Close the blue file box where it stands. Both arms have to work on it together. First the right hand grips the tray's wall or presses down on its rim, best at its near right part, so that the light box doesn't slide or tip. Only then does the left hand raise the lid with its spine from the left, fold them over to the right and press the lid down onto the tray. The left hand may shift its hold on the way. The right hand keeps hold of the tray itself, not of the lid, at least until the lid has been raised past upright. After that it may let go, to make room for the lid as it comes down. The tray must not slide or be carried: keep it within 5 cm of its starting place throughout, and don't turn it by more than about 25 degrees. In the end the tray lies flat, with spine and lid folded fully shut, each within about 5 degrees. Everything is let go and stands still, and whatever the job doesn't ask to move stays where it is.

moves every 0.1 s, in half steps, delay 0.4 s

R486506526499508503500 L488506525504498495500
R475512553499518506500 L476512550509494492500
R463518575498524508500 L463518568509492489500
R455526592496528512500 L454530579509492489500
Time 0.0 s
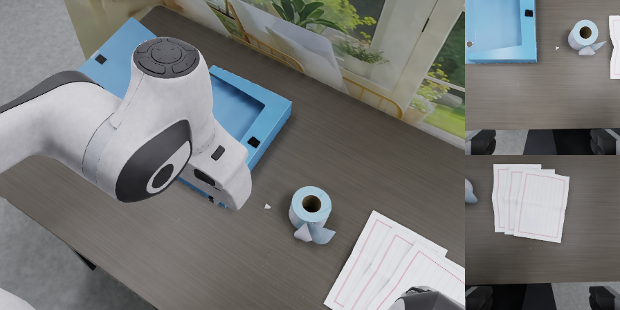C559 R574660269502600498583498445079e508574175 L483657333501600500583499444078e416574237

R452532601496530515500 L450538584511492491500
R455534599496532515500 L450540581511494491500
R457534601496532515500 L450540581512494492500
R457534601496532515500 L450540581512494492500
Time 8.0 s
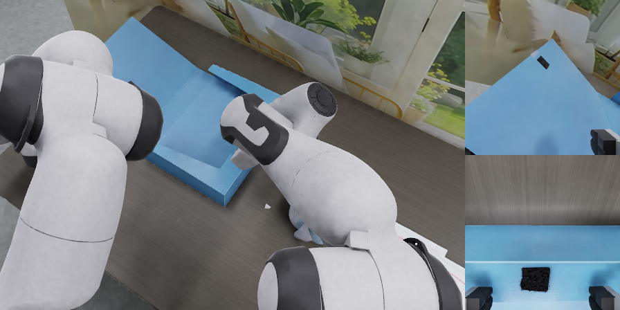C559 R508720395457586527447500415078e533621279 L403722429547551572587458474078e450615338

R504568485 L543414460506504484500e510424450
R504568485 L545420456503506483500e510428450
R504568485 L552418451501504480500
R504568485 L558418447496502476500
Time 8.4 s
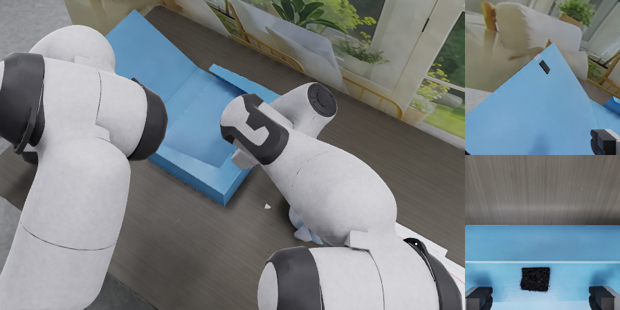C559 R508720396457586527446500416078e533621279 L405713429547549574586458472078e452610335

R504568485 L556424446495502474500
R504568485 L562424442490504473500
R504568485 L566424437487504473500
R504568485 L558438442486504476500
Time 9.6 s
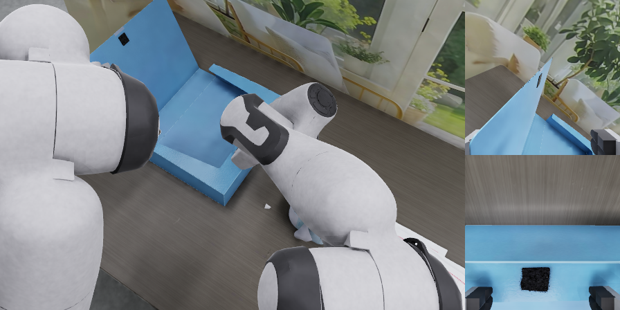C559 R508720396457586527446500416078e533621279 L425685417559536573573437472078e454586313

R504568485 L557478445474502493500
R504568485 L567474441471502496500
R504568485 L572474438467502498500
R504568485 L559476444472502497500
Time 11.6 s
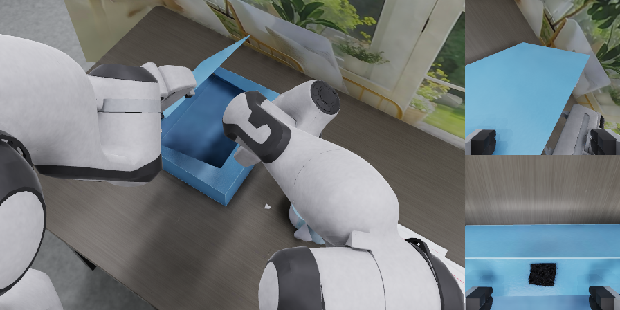C559 R511718397458586529446502416078e534620278 L471680389553569549574434513078e439570283

R566452415496490501500 L543550481486500522500
R559458420498490501500 L539548486486500522500
R561460419498492501500 L541556490485500524500
R563460417498492501500 L544562490486500526500
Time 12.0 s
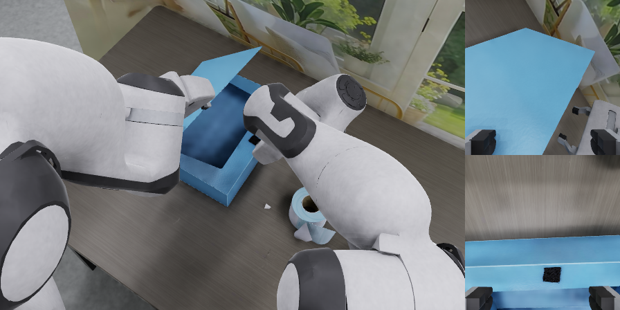C559 R522710393459587529444501417078e538613274 L479685385550574545577438516078e444570284

R548468427498492501500 L537554495489500524500
R548468427499490503500 L536562496488502525500
R548470427499490503500 L536568496486502526500e583538524
R544472430499490503500 L533572495486500526500
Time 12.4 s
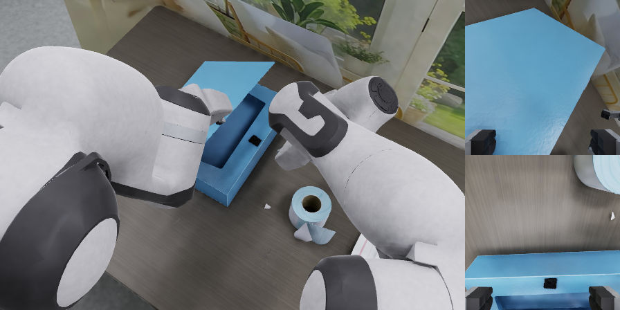C559 R533705386459587528444501417078e542605269 L485692381545580538581445520078e453572286

R541474435498492501500 L531572496489500524500
R526478445498492501500 L519556504492500520500
R517482450499492503500 L514548507496500515500
R511486455501492502500 L511538509499500510500
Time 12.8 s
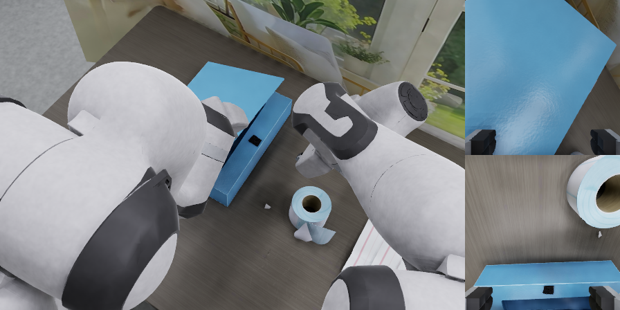C559 R542701379459587528444500417078e545599264 L491701378538587532585454524078e464576288

R510488457501492502500 L511530509502500506500
R507490460501492502500 L511526509
R506490462501492502500 L509522511
R503490465501492502500 L508520509
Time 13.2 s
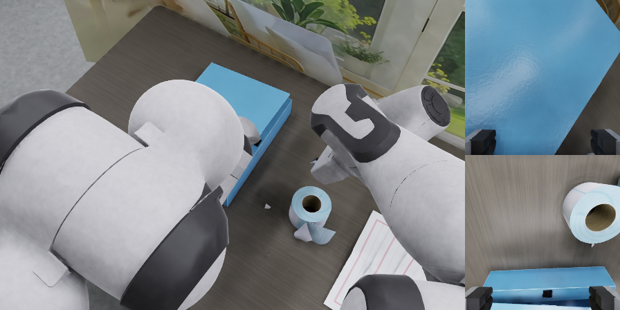C559 R548698375459587528444500417078e547596261 L495711375532591527589462525078e474581290

R500490467499492503500 L507514510
R498490468499492503500 L504514509
R497492471499492503500 L501514509
R497492471501492502500 L500516507
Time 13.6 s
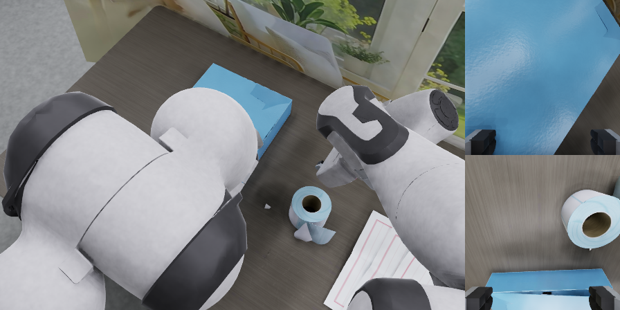C559 R550698373459587528444500417078e548595259 L496714375530591527589463526078e477584290

R496492472500492500500 L500514507
R496492472500492500500 L500514507
R494494473500492500500 L500514507
R494494473500492500500 L500514507
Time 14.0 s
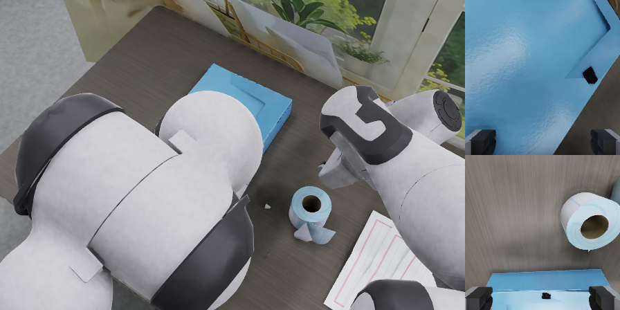C559 R551697372459587528444500417078e548594259 L496716374530591528589463526078e479585291

R495494474501492502500 L500514507
R498494482 L500514507
R499496491 L500514507
L500514507
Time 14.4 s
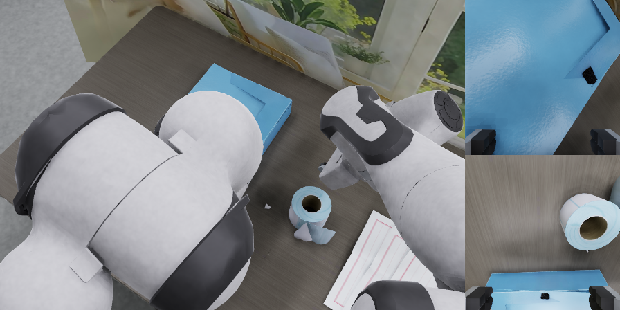C559 R551697371459587527445500417078e548594258 L496716374530591528589462526078e479585291

L500514507
R498502504 L500514507
R499504506 L500514507
R501504504 L500514507
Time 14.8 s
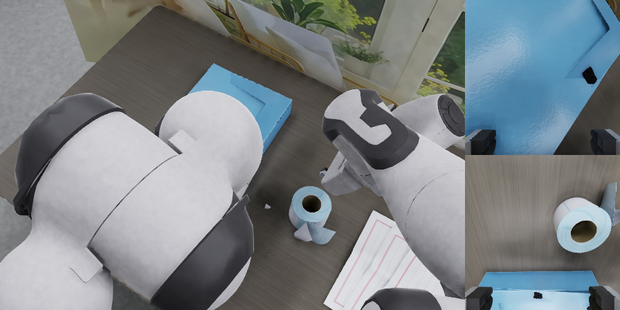C559 R550696368458587526447500415078e549592256 L496716374530591528589462526078e479585291

R501504504 L500514507
R501504504 L500514507
R501504504 L500514507
R501504504 L500514507
R501504504 L500514507
R501504504 L500514507
R501502504 L500514507
R501502504 L500514507
R502500506 L500514507
R502500506 L500514507
R502500506 L500514507
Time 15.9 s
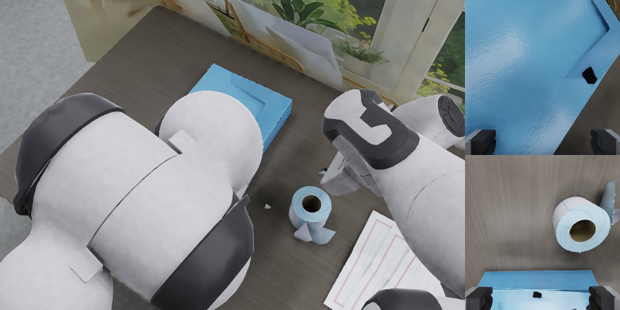C559 R550696368457587526447500415078e549592256 L496716374530591528589462526078e479585291

R502500506 L500514507
R501500504 L500514507
L497490509
L495466511
L490430514
L486396514
L483370511
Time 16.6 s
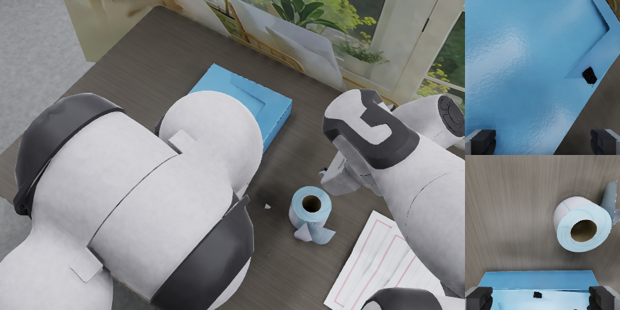C559 R550697368457586526447500415078e549592256 L496716374530591528589462526078e479585291

L486358500
L489376488500502493500
L493398478500502493500
L496434476501502494500
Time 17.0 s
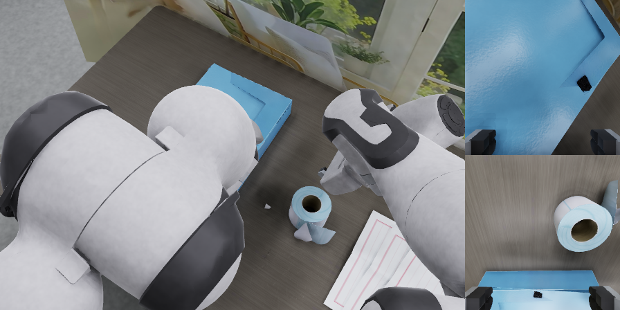C559 R550697369457586526447500415078e549592257 L495710378527592528590466526078e475582290

L500460478
L503478483
L505484489
L506486494
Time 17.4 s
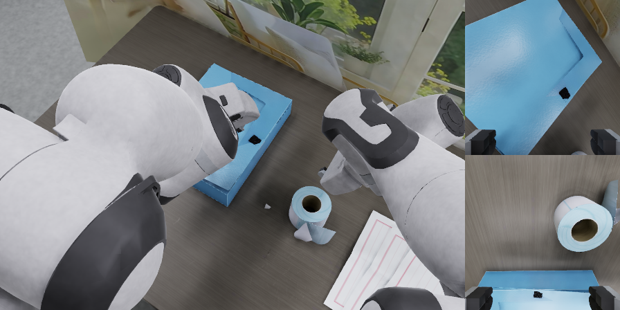C559 R550697369457586527447500415078e549592257 L492694380528592527590465527078e460574285

L505484497
L505484497
L502486496
L501490497
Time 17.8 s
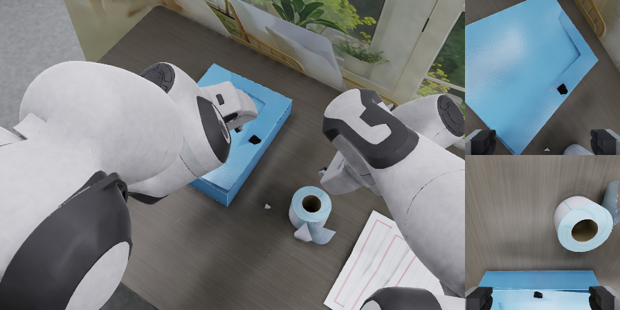C559 R550697369457586527447500415078e549592257 L492692378530592526589464527078e455572284

L499494498
hold
hold
L499504503
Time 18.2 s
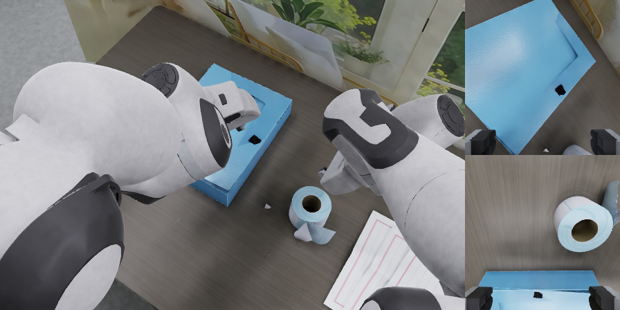C559 R550697369457586527447500415078e549592257 L493691377529592528590464526078e453572283

L499504503
L499504503
L499504503
L499504503
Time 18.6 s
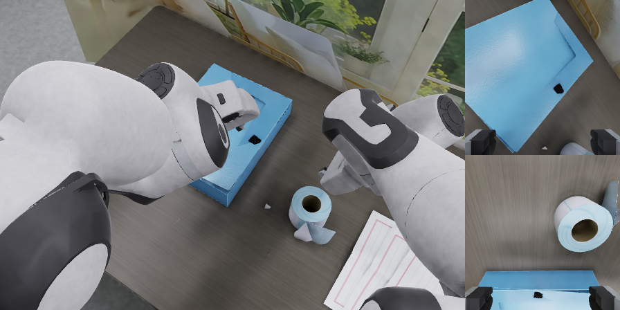C559 R550697369457586527447500415078e549592257 L493690377530591528589463526078e452571283

L499504503
L499504503
L499504503
L499504503
L499504503
L499504503
L499502503
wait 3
L502498503
L502498503
hold
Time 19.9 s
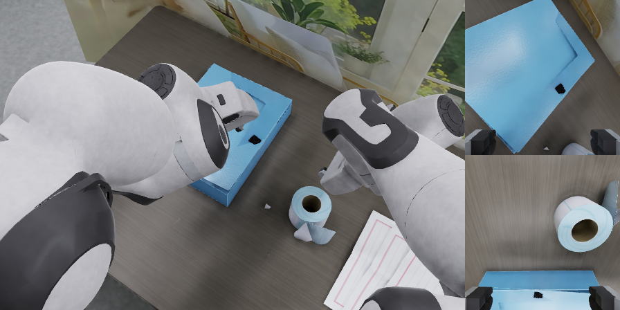C559 R550697369457586527447500415078e549592257 L493690377530591528589463526078e452571283

hold
hold
hold
hold
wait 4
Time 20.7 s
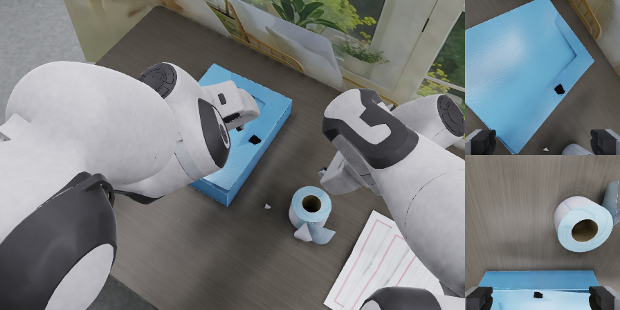C559 R550697369457586527447500415078e549592257 L493690377529591528590463525078e452571283

done
